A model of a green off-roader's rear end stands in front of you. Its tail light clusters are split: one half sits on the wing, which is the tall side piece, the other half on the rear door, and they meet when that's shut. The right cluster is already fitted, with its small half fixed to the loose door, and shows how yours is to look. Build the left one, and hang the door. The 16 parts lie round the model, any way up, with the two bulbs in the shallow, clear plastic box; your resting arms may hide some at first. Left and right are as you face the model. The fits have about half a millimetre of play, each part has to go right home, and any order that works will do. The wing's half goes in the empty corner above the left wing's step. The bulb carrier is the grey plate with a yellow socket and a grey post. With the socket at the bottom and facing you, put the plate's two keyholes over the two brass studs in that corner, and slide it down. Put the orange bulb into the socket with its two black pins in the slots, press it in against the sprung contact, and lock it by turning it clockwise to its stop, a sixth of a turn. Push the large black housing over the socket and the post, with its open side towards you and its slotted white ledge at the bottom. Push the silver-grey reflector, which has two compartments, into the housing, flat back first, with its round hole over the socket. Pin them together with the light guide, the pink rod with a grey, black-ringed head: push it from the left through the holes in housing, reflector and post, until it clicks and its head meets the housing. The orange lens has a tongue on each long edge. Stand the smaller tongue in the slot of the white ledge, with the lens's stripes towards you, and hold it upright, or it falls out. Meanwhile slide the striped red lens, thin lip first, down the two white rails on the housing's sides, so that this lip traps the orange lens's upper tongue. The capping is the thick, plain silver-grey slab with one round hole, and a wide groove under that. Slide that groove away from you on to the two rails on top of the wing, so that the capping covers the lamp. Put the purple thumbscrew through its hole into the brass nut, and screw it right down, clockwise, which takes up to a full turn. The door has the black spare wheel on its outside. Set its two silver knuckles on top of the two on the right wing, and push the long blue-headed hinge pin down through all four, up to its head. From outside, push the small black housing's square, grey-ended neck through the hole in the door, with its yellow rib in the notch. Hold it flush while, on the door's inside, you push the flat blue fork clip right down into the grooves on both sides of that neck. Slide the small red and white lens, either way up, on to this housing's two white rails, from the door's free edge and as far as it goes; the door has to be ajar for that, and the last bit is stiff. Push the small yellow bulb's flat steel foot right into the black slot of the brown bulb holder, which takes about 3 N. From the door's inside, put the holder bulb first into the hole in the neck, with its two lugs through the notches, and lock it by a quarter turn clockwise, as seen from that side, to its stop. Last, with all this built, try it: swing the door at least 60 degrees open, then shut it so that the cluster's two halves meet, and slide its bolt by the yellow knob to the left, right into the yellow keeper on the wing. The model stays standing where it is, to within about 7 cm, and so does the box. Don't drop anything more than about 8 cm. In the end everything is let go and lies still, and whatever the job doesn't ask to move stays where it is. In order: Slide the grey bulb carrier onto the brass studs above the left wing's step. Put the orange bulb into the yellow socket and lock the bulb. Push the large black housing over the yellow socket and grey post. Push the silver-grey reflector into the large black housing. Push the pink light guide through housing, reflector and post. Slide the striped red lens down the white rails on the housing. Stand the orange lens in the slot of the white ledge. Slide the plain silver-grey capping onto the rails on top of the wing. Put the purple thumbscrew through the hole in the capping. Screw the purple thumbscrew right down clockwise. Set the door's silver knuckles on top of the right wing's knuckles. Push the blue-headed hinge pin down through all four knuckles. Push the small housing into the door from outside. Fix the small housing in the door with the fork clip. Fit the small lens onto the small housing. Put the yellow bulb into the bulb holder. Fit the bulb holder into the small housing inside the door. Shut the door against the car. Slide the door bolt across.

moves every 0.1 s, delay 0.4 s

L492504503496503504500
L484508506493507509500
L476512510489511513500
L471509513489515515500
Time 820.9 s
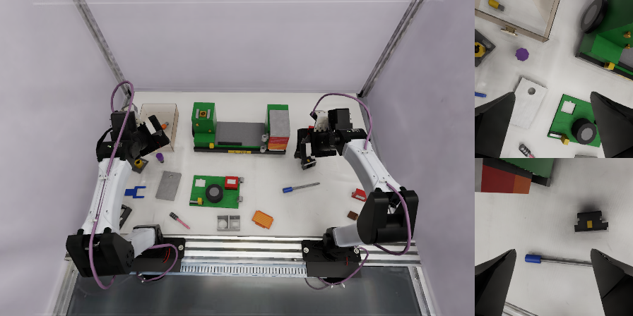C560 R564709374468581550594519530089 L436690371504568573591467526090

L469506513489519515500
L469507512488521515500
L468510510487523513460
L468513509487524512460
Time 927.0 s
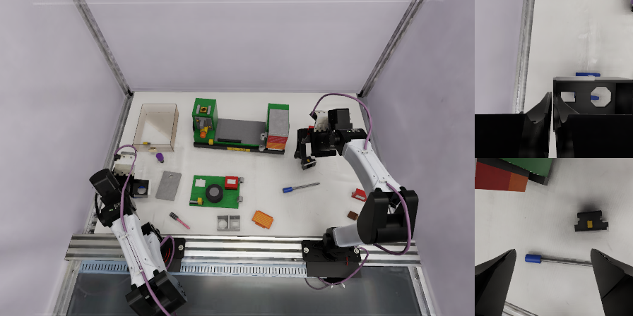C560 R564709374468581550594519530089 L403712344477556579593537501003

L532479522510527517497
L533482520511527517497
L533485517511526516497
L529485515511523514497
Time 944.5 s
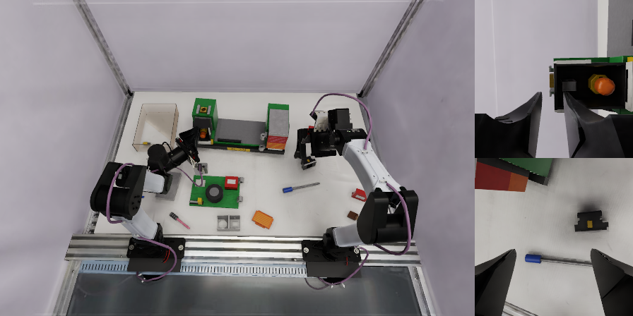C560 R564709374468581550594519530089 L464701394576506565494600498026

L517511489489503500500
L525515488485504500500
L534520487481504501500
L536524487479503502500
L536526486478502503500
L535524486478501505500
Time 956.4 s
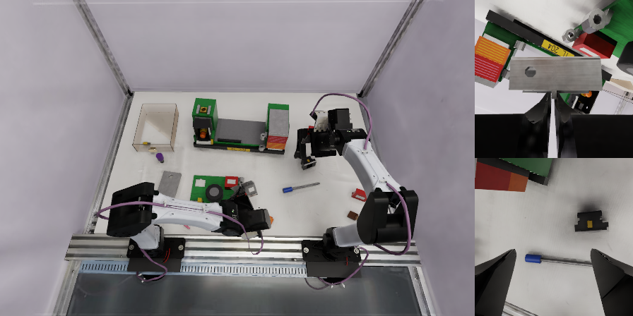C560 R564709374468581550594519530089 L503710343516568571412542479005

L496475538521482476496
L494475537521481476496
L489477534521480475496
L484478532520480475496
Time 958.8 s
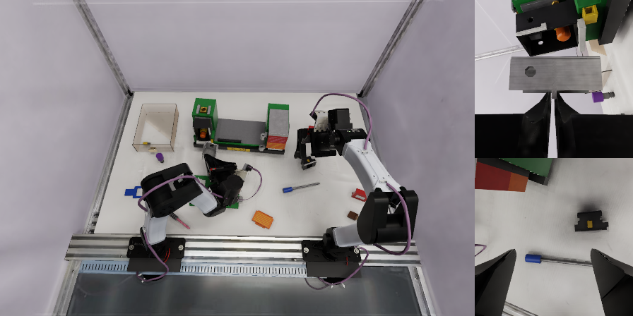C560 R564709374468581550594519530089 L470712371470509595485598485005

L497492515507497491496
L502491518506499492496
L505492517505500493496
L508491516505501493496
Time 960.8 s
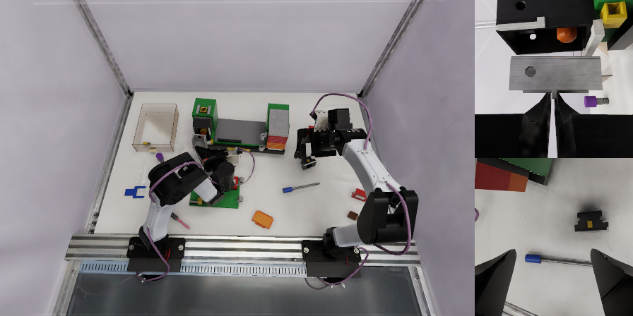C560 R564709374468581550594519530089 L463713381458506591497600493005

hold
hold
hold
L501501502499499501496
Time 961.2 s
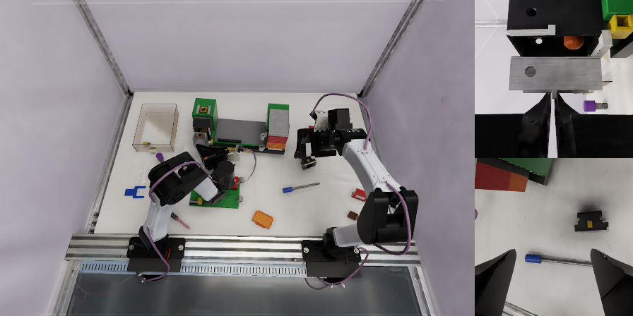C560 R564709374468581550594519530089 L464712382459504591501600496005

L501501505500497500496
L501501505
L501501506500496500496
L500501506499496500496
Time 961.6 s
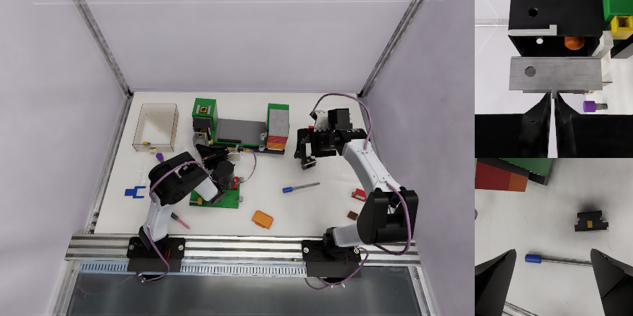C560 R564709374468581550594519530089 L464712382459504591501600496004

L500500504499496500496
L499500502499496501496
L498502499499497501496
L497503498499497501496
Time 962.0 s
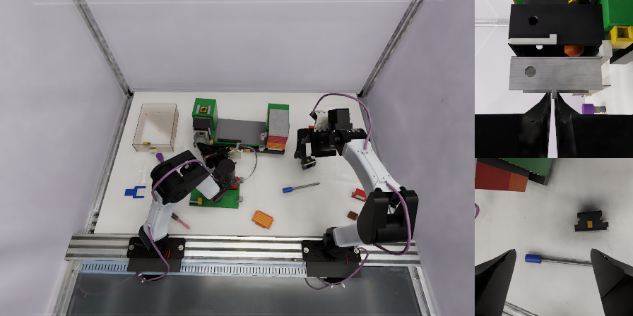C560 R564709374468581550594519530089 L465712384458504591502600497004

L497502498499497501496
L497501498
L498500498
L498501499
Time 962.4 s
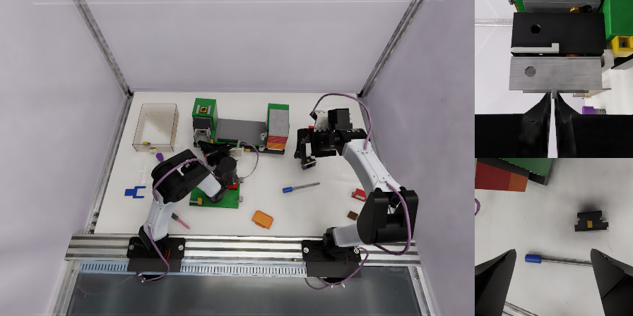C560 R564709374468581550594519530089 L465712385458504591502600497005

hold
hold
hold
hold
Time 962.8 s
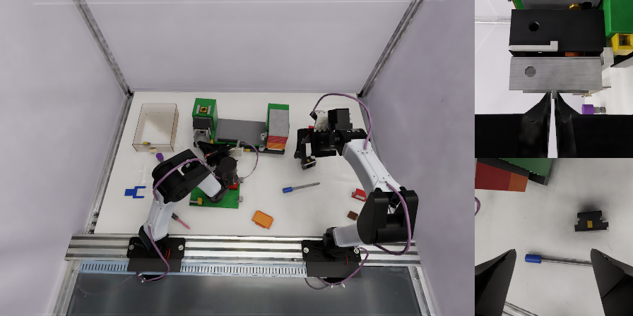C560 R564709374468581550594519530089 L465712385456504590502600497005

hold
hold
hold
L501500502
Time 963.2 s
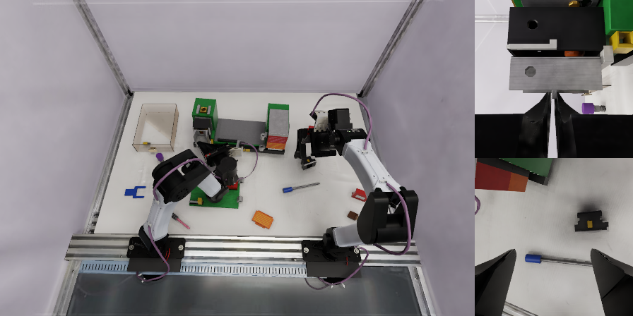C560 R564709374468581550594519530089 L465712385455504589502600497005

L501500503
L501500505
L500499506
L500499506
L501500506
L502500505
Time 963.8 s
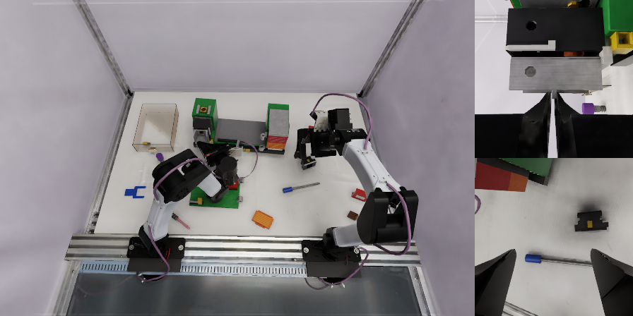C560 R564709374468581550594519530089 L465712385455504589501600496005

L503500504
L503500503
L503500502
L503500502
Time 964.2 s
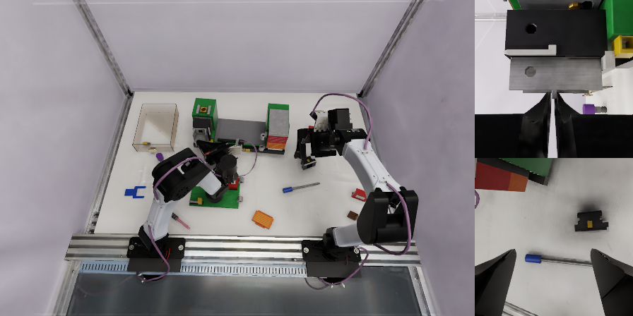C560 R564709374468581550594519530089 L464712387453504588501600496005

L503500502
L503500502
L503500502
L502500502
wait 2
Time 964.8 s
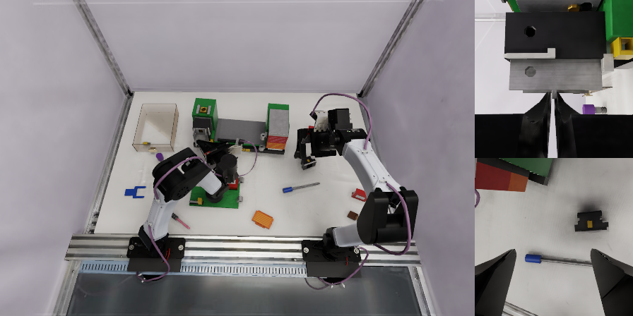C560 R564709374468581550594519530089 L464712387453504588501600496005

hold
hold
L501499503500502500496
L501499506
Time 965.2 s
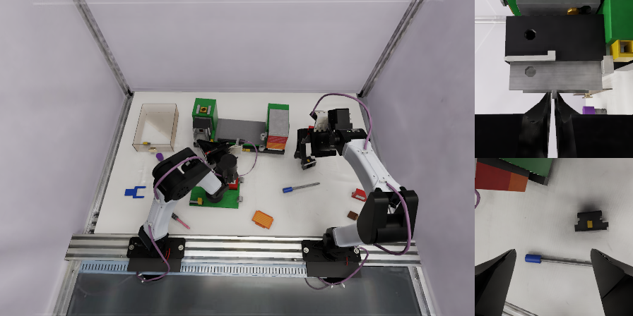C560 R564709374468581550594519530089 L464712387454504589501600496005

L501499507500503500496
L500499508500504500496
L499499508499504500496
L499499507499503500496
L499499505
L499499503
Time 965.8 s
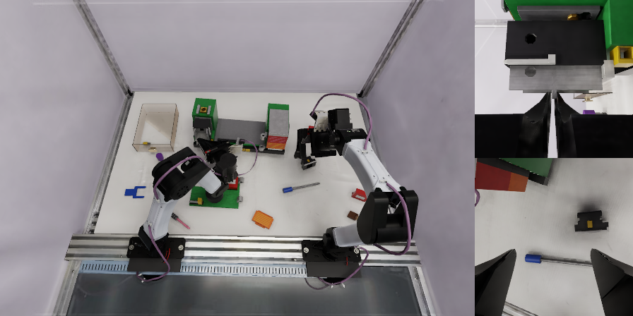C560 R564709374468581550594519530089 L465712389457504590501600496005

hold
hold
hold
hold
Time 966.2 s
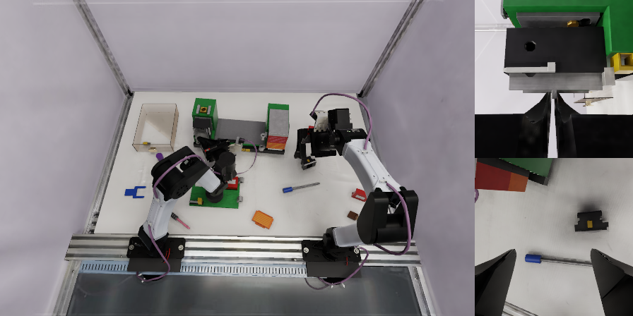C560 R564709374468581550594519530089 L464712391458504591500600496005

hold
hold
hold
hold
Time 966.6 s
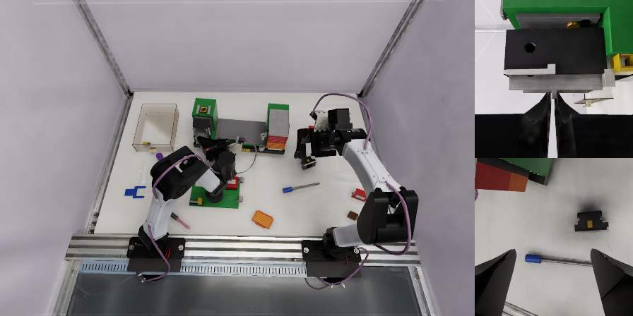C560 R564709374468581550594519530089 L464712391458505591501600495005

L500500498
L500500497
L500500497
L500500499
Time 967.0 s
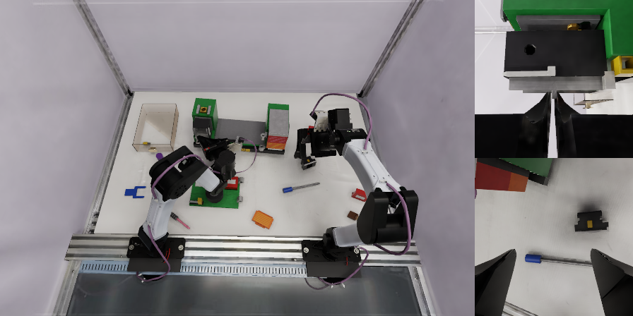C560 R564709374468581550594519530089 L464712392459505591501600495005

L500500500
L499500500500499500524
L500500500500499500524
L500500500500499500522
L498499499
L498499498501497499500
L497498498501497499500
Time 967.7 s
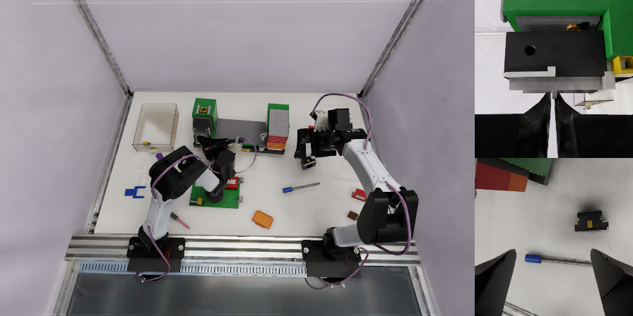C560 R564709374468581550594519530089 L464712392460505592500600494015

L498498498501497499500
L498500493
L499502487
L501502484
L504501481
L506498484
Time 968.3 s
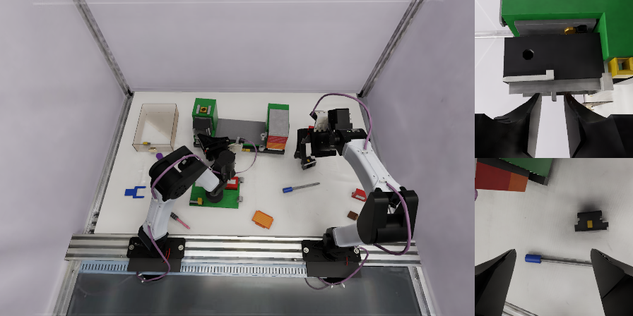C560 R564709374468581550594519530089 L464712392461506592500600494027

L507495488
L507494486501499497500
L507495483500500497500
L506495485
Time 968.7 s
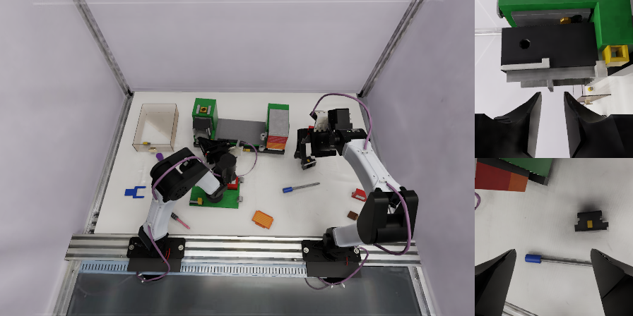C560 R564709374468581550594519530089 L465713388460506592499600493027

L502497489497500498500
L498500493495500499500
L494502496493499499472
L492503497493500498472
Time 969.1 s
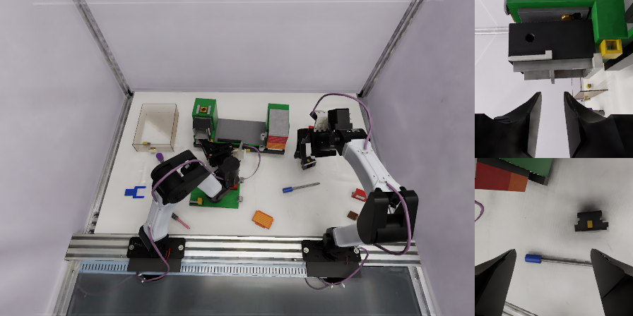C560 R564709374468581550594519530089 L468712385461506592501600494027

L490506499491500498482
L490508501490500498500
L493507501492500499500
L494506504494500499500
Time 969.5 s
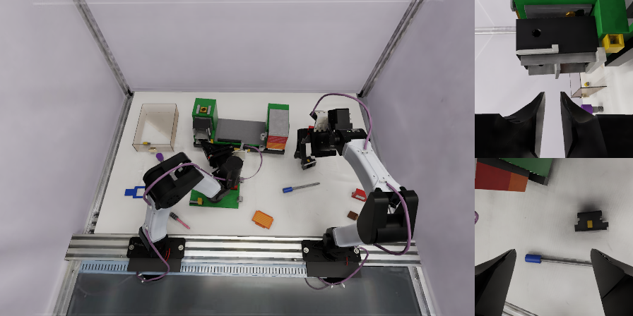C560 R564709374468581550594519530089 L468711383461510592504599490000

L497503508496500499500
L498501510497500498500
L499498512497500498500
L500497510
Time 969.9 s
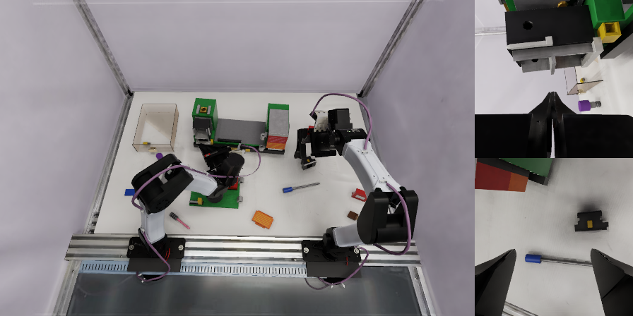C560 R564709374468581550594519530089 L466712382462518591505598483000

L501497507
L501496504
L502495504
L501494504
